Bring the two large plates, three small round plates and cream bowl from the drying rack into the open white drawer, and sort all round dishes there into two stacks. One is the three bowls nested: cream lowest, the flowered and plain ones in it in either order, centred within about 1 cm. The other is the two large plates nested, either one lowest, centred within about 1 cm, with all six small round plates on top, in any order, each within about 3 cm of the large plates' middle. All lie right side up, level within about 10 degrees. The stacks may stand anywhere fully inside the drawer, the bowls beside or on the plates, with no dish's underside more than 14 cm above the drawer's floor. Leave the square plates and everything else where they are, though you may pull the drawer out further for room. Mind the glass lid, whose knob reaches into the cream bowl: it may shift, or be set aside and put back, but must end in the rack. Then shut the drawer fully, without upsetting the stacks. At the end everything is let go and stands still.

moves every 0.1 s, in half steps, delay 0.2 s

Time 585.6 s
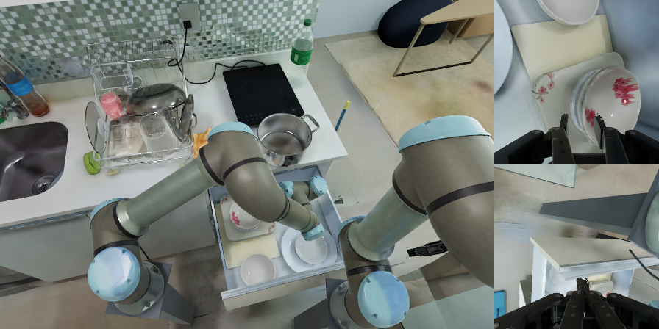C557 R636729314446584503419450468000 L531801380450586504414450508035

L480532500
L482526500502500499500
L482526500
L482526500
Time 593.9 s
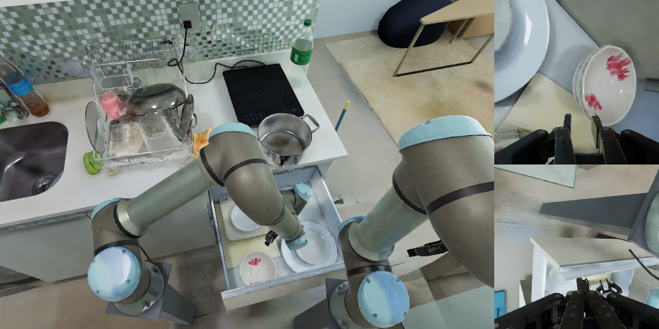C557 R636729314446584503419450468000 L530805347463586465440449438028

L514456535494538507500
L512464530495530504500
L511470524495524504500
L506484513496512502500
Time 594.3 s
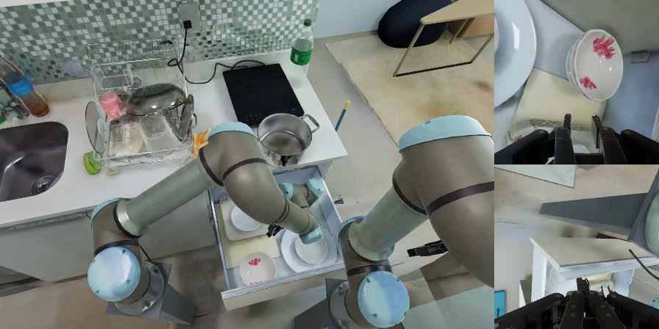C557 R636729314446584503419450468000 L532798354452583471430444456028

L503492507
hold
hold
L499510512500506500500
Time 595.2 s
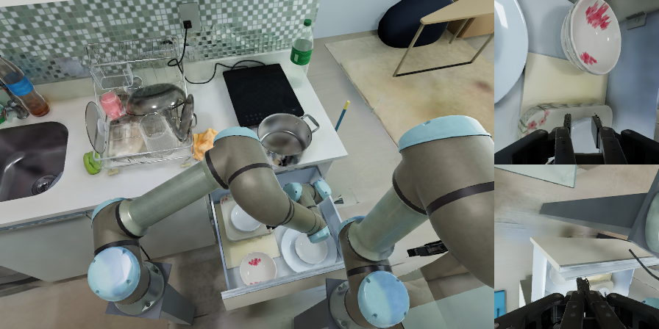C557 R636729314446584503419450468000 L531803365441579484425439476028

L479556567495540518500
L488526532497520508500
L497508508
hold
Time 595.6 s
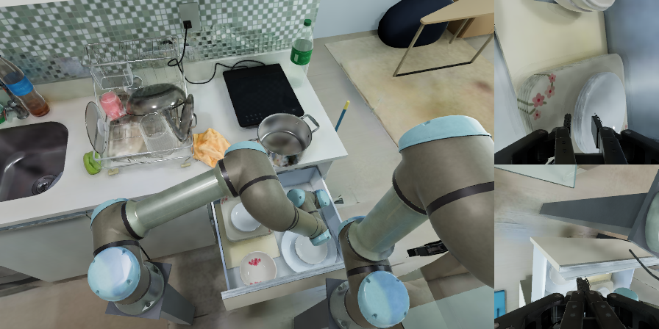C557 R636729314446584503419450468000 L526816381429571503429429503028

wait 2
L497502499
L496502500
L494504501
L494504501
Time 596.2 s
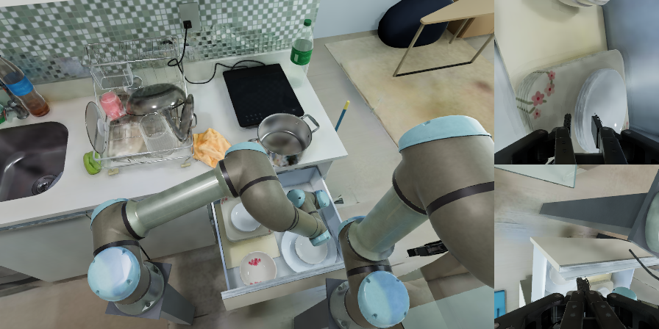C557 R636729314446584503419450468000 L526817381429571504430429504028

L494504501
L494504501
L494504501
L494502501
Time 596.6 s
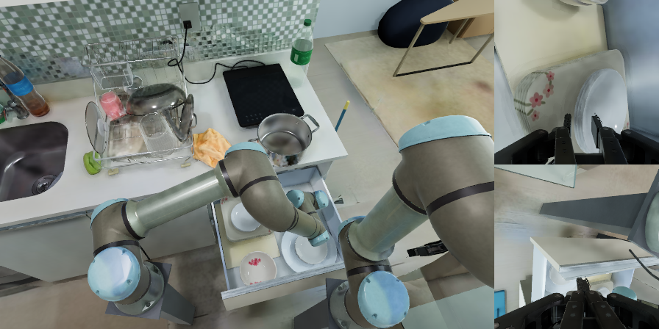C557 R636729314446584503419450468000 L525817381429571504430429504028

L494502501
L496502502
L496504502
L495504503
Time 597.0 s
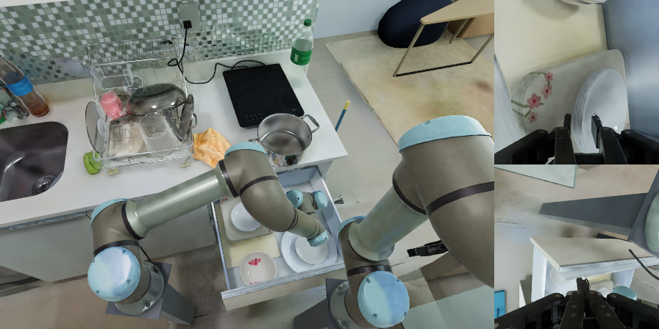C557 R636729314446584503419450468000 L524818381429571504430429504028

L494504501
L494504501
L494506501
L496506500
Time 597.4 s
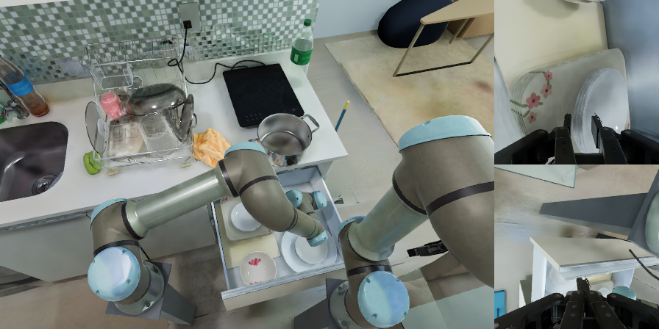C557 R636729314446584503419450468000 L524818381429571504430429504028

L494504501
L494504501
L494504501
L495504503
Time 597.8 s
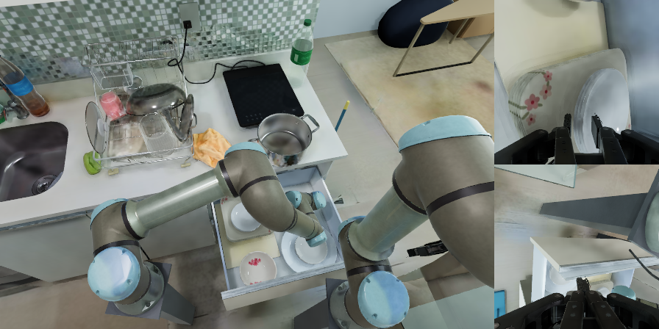C557 R636729314446584503419450468000 L523819381429571504430429504028

L496504500
L494504501
L496504500
L494504501
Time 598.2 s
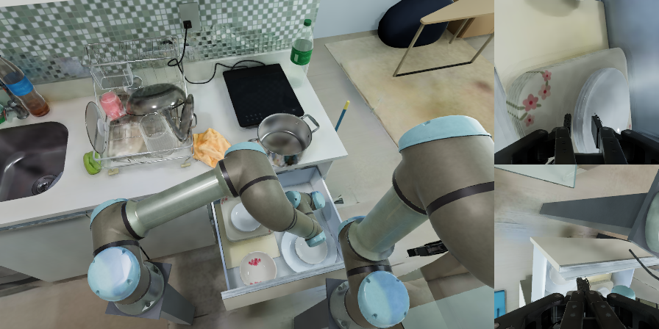C557 R636729314446584503419450468000 L523820382429571504430429504028

L496504502
L496504502
L498506501
L498506501
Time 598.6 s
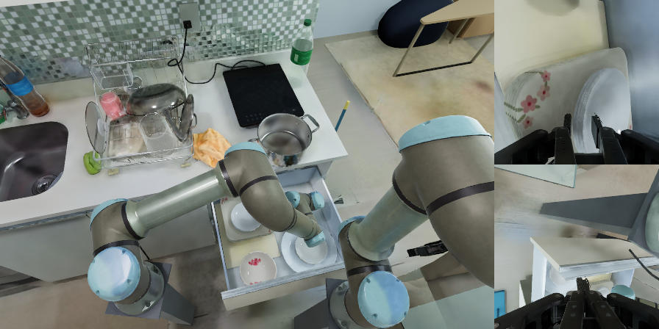C557 R636729314446584503419450468000 L522820381429571504430429504028

L500506500
L500504500
L500504500
L501504502
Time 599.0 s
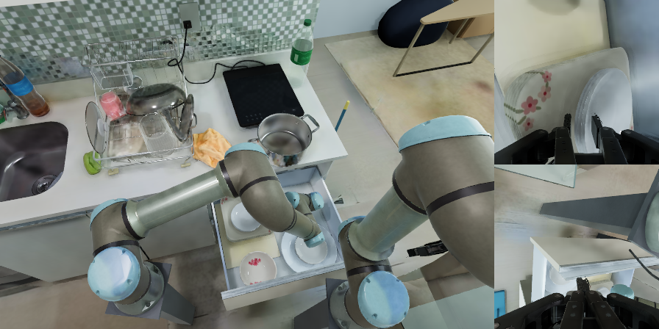C557 R636729314446584503419450468000 L522821381429570504430429504028

L501504502
L500500500
L500500500
L500498500
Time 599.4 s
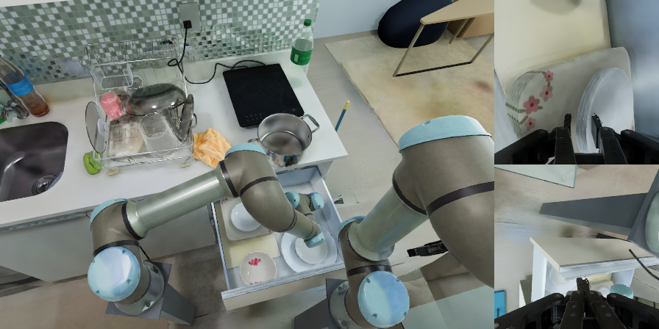C557 R636729314446584503419450468000 L522822382429571504430429504028

L500496500
hold
L489498501
L478500501
L477502502
L481502502
L492500502500500500472
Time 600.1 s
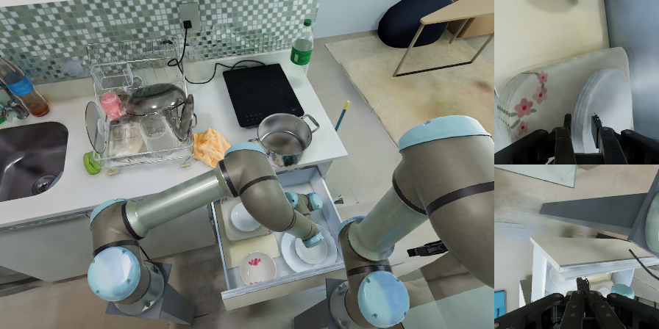C557 R636729314446584503419450468000 L519822381429570504430429504028

L496498502500500500472
L501496502500500500475
L501498502500500500483
L501498502500500500483
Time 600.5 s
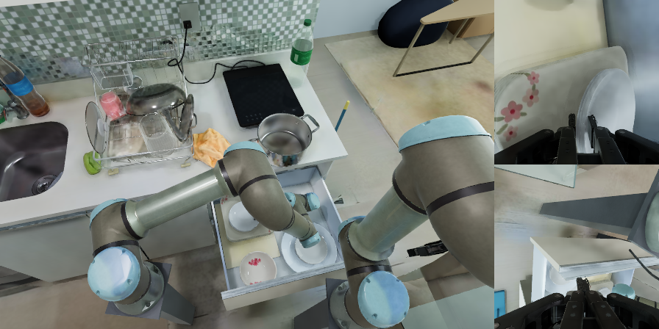C557 R636729314446584503419450468000 L518822381429570504430429504018

L501498502500500500483
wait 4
L504486498501498497490
L507472497
L514452487501492493490
L519440480501488488485
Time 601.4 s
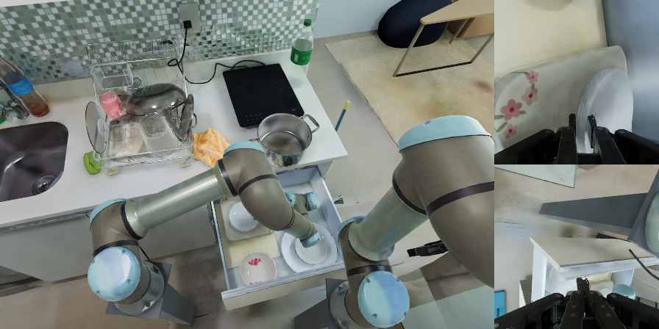C557 R636729314446584503419450468000 L518821382429571504430429504016

L536422459501478479486
L548412447503472474488
L561408427504468471488
L563410422504468471488
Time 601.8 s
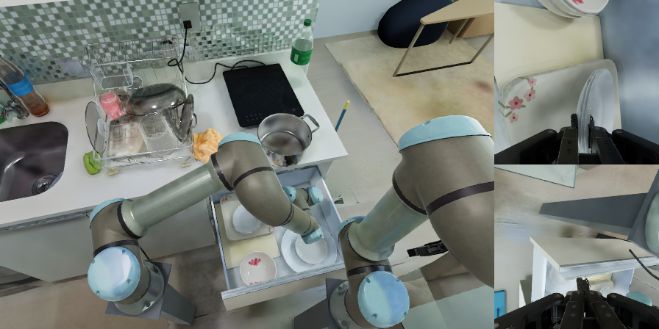C557 R636729314446584503419450468000 L522810377436577498424436496012

L561420423503470474490
L555426433502472475490
L532458459502484486490
L513482481501494493490
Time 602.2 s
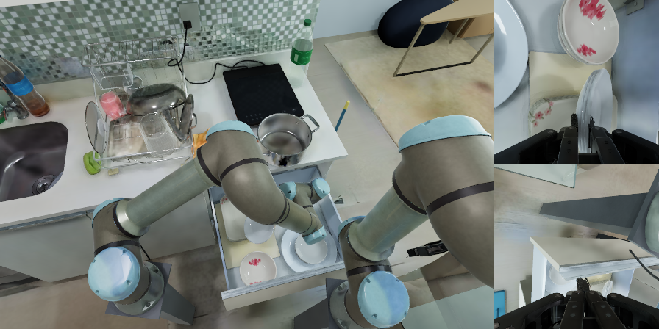C557 R636729314446584503419450468000 L533794364451587489416450479012

hold
hold
hold
hold
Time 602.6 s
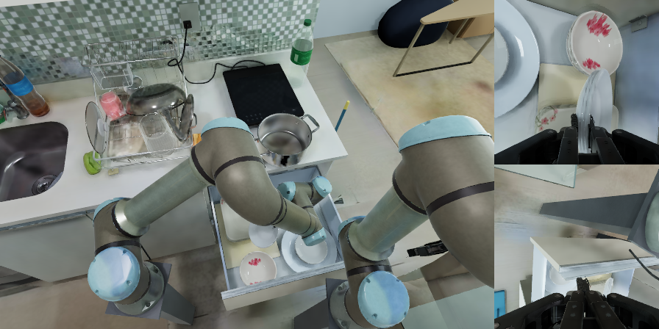C557 R636729314446584503419450468000 L536790361456589487415455474012

L509500496500490500490
L518500492500482500490
L528500489499472498490
L528500489499470498490
L528500489501470497490
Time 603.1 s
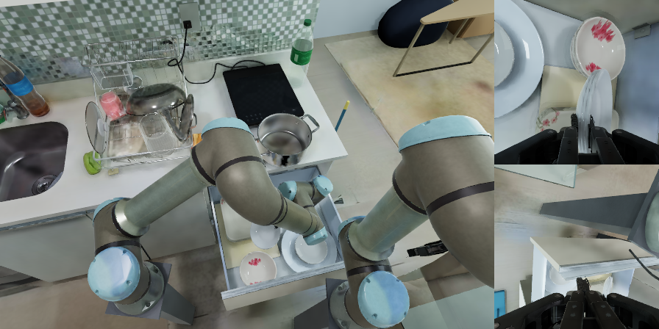C557 R636729314446584503419450468000 L539790359458589484417455467012

L528500489501470497490
L530500488501470497490
L532500489501470497490
L532500487501470497490
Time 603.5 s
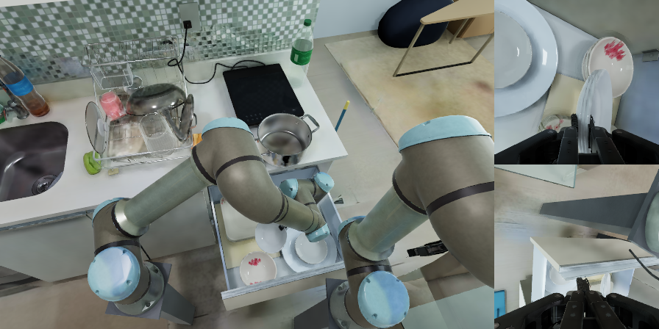C557 R636729314446584503419450468000 L544790357463590476424456451012

L530500488501470497490
L531500490501470497490
L531500490501470497490
L531500490501468497490
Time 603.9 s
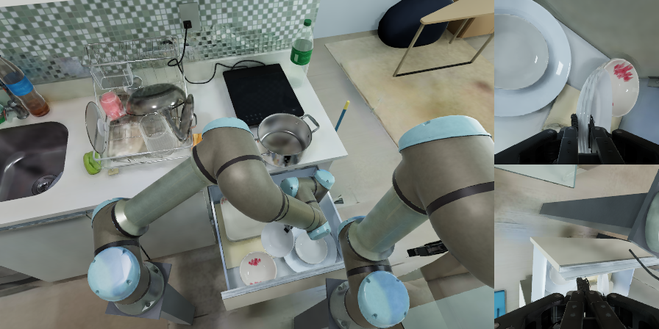C557 R636729314446584503419450468000 L550789355470591471434458438012

L530500488499468498490
L531502490499468498490
L532502489501468497490
L529502491501470497490
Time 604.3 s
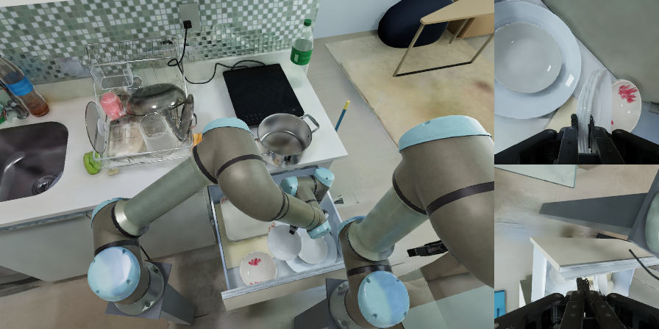C557 R636729314446584503419450468000 L555789353476591466445459427012

L526502490502466499490
L524504491500460500490
L521508493500454500490
L515510495499454498490
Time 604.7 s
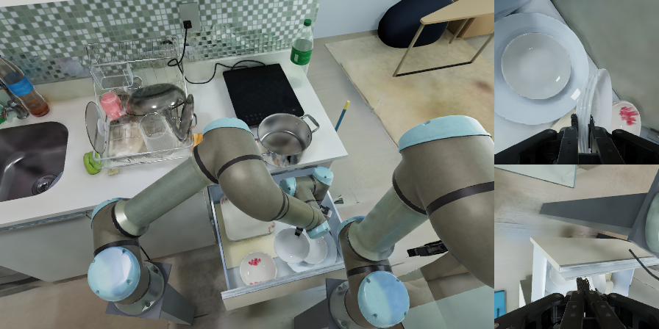C557 R636729314446584503419450468000 L560790351485592463461460417012

L509512496500456500490
L507512497500454500490
L507514497500454500490
L507512497500454500490
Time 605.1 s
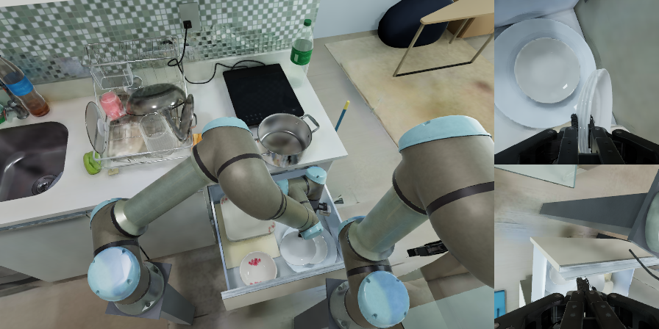C557 R636729314446584503419450468000 L563791350498592460489460409012

L505512497500456500490
L505512497500454500490
L506514499500454500490
L508512498498454501490
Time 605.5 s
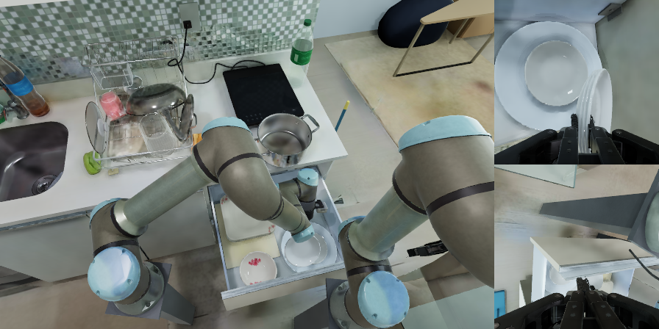C557 R636729314446584503419450468000 L565793349508592461511461409012

L508512498498456501490
L507512497498454501490
L507514497501454502490
L507512497501454502490
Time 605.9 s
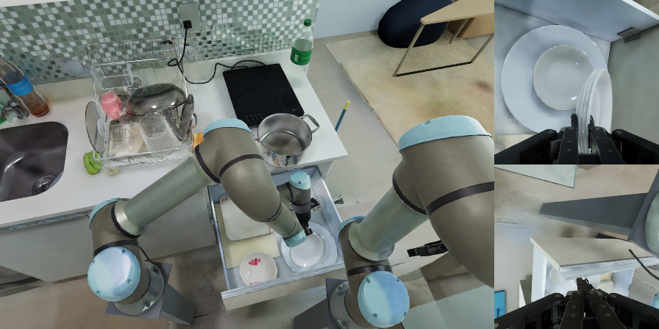C557 R636729314446584503419450468000 L566795349518592465537460416012

L508512498500456500490
L506512499499456498490
L504518500498456496490
L505520502495456494490
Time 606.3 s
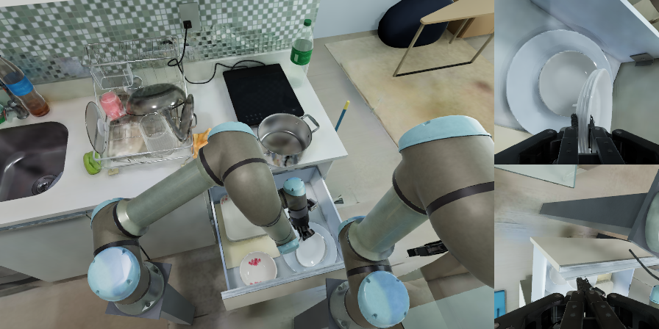C557 R636729314446584503419450468000 L567797349527592471559460430012

L504522505492458488490
L503524507491460485490
L501526511490462483490
L500528513488462479490
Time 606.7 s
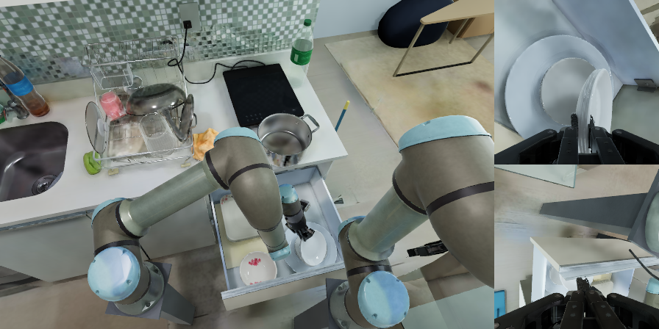C557 R636729314446584503419450468000 L569800349539589478574455450012

L500530513488466479490
L497532512487470477490
L500522509493482486490
L498520505494490487490
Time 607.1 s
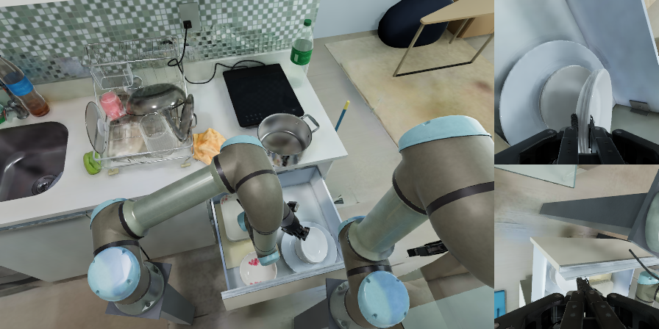C557 R636729314446584503419450468000 L569806352556581483576441473012

L499522503497496488490
L496524502495496489490
L496524502498496490490
L496526502498498490490
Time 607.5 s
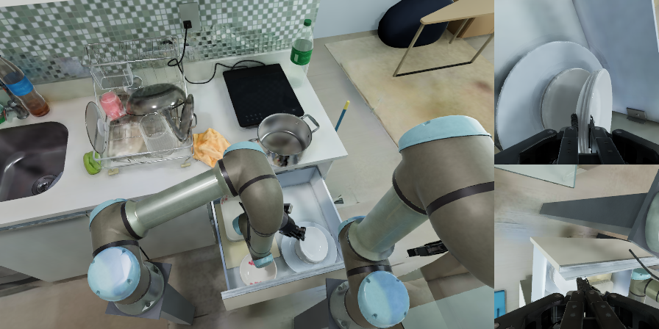C557 R636729314446584503419450468000 L568810352563576483572435478012

L496530502497498488490
L495528503496498491490
L496526502
L496526502
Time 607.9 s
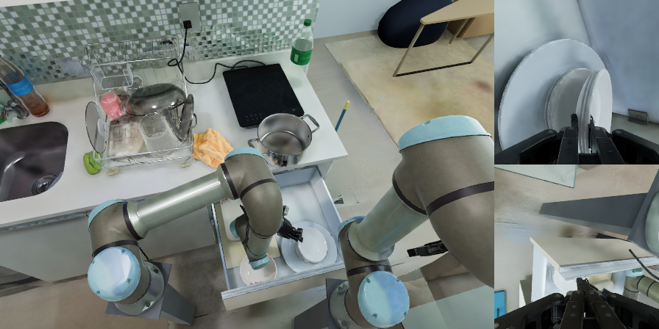C557 R636729314446584503419450468000 L567815352567572483569431480012

L498524501
L496524502
L496516502500500500518
L498508501500500500518
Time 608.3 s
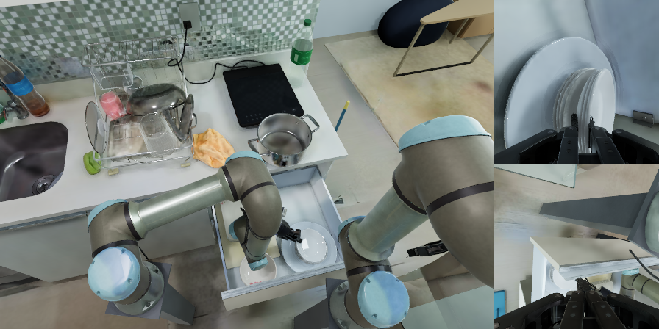C557 R636729314446584503419450468000 L567819352568571482568430481012

L498502501500500500518
L498502501500500500508
hold
hold
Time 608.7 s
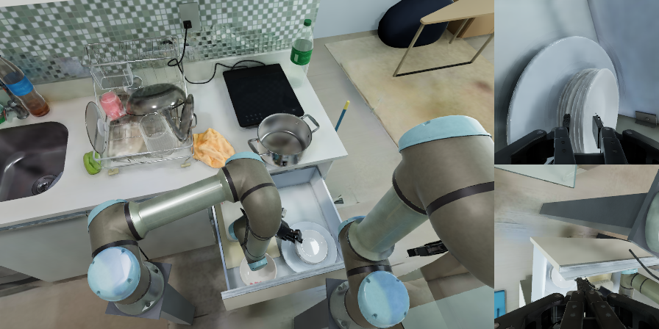C557 R636729314446584503419450468000 L567820353568571482568429481030

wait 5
L484482503
L468464506
L452430505501496506500
L447412500501492513500
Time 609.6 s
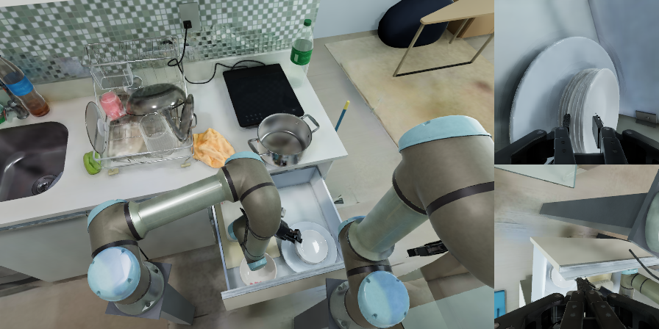C557 R636729314446584503419450468000 L565819353568571482568429481030

L444394493502488519500
L444392489503486521500
L447386485502486519500
L447386485501484517500
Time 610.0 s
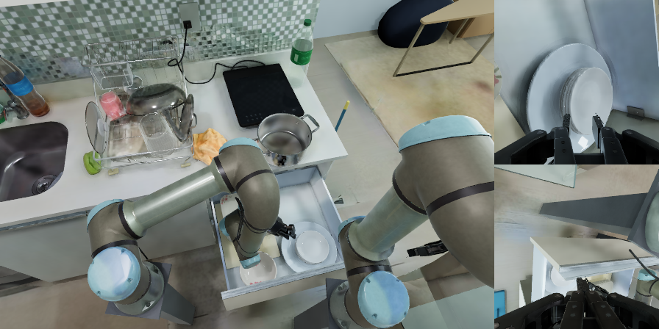C557 R636729314446584503419450468000 L554801352562577487576437485030

L449386484500482515509
L451386485500480515509
L453384484501480513517
L453382484501480511509
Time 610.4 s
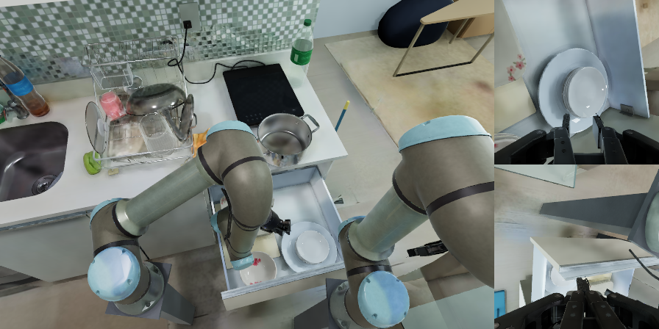C557 R636729314446584503419450468000 L545783350556583493582444492035

L455382484500478509519
L456382485499476507511
L457384485500476504522
L457384485500476504512
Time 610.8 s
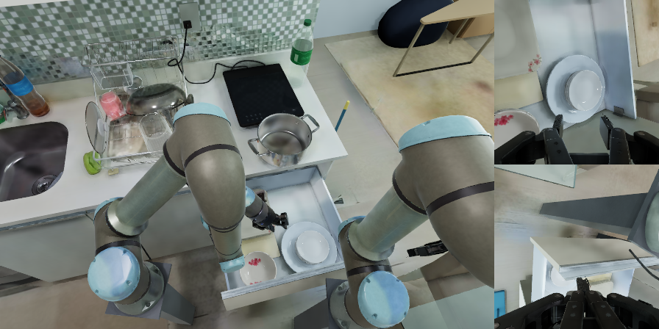C557 R636729314446584503419450468000 L536759347550587501586450505059

L459386484500476504522
L459386484500476504511
L465408487500482504515
L473428490501486502505
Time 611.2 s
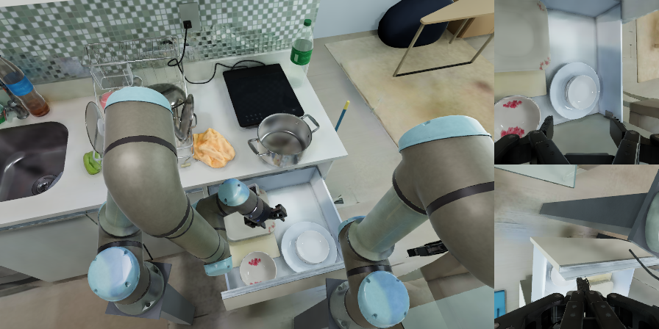C557 R636729314446584503419450468000 L529738344547588509586452518083

L484464494501492502505
L492484497
hold
hold
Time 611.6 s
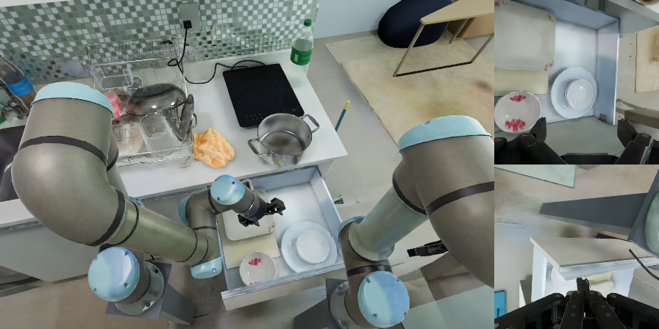C557 R636729314446584503419450468000 L525729343545588512585453523087

hold
R500506500
R499528498502500499500
R497558493504500500500
R490584489507500501500
R481598487509502500500
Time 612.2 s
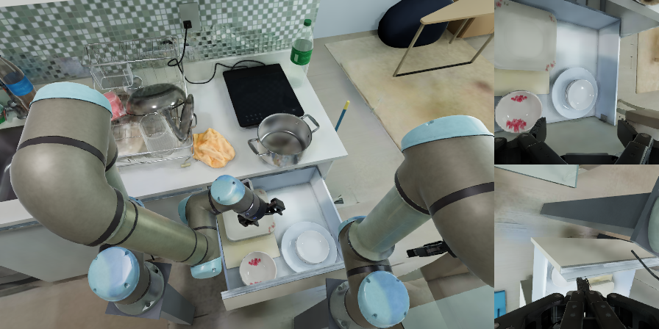C557 R636732314447585504419451468000 L525729343545588512585453523087

R471604489511502499500
R460602490511502499500
R455594493511500499500
R448580493508500498500
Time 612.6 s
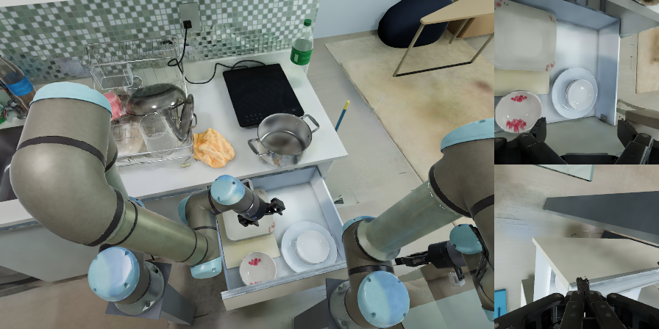C557 R632751311447584510419453465000 L525729343545588512585453523087

R452562496508500498500
R460544499506502499500
R476526500
R487512501
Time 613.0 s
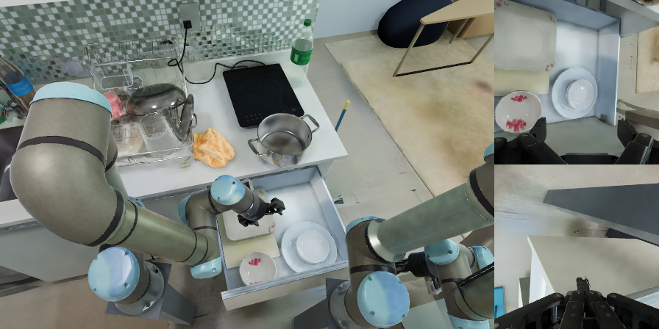C557 R623764310448584514418456463000 L525729343545588512585453523087

hold
hold
hold
hold
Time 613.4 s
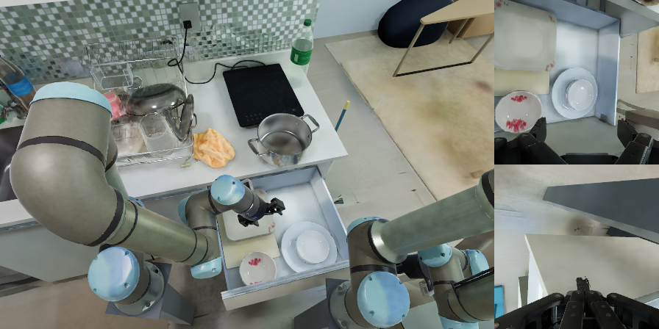C557 R622765311448584515418456463000 L525729343545588512585453523087

R499498507
R497498517
R496498520
R497500517
R499500512
R500500513
R499500516
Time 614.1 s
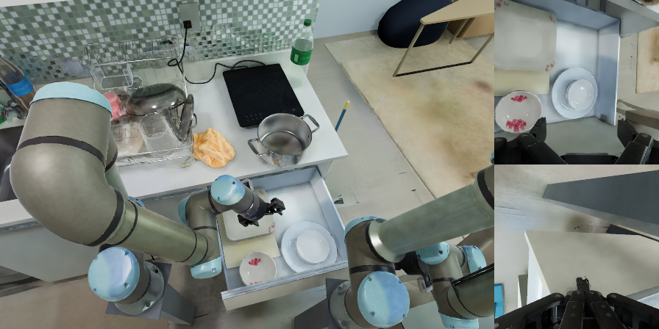C557 R621765313448584515418456463000 L525729343545588512585453523087

R497500517
R495500522
R494500525502500499500
R493500532505500497500
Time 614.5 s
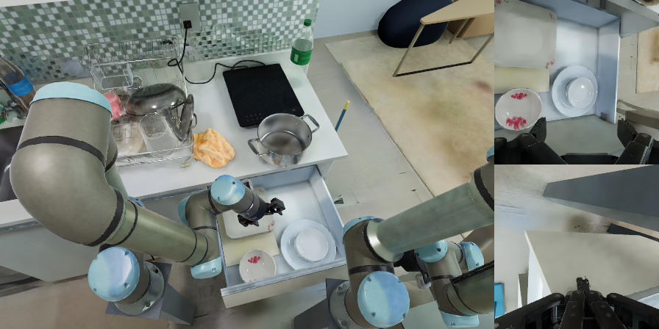C557 R620765316448584515418456463000 L525729343545588512585453523087

R493500532506502499500
R491500533506502499500
R492500535506502499500
R491500533505502497500
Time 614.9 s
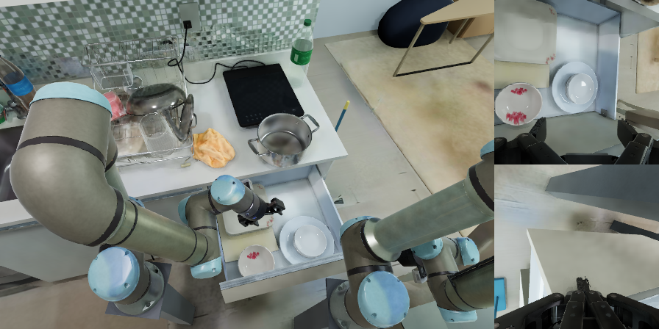C557 R619765321449584517418457463000 L525729343545588512585453523087

R493500528
R492500526505502497500
R493500528505500497500
R492498535508502498500
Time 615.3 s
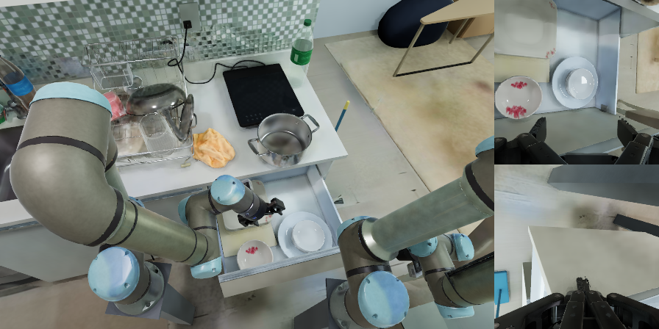C557 R618765327450584520417459462000 L525729343545588512585453523087

R490498536506502499500
R493500532506502499500
R491500533505502497500
R491500533506502499500
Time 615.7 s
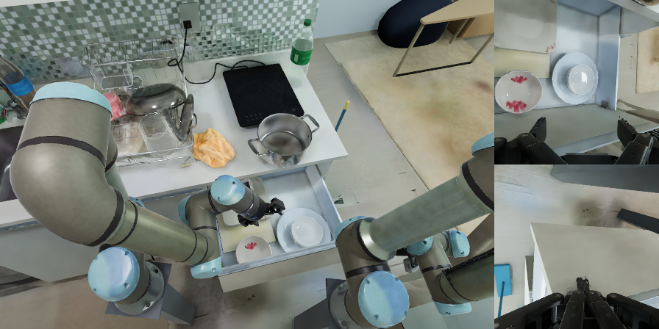C557 R616765332451584524416462462000 L525729343545588512585453523087

R493500532505502497500
R493500532506502499500
R493500532
R491498533506502499500
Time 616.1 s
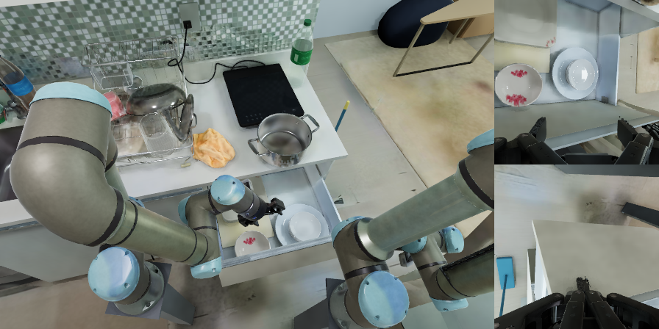C557 R615765338452583528415464461000 L525729343545588512585453523087

R492500535505502497500
R493500532507502497500
R492500535506502499500
R491498533506502499500
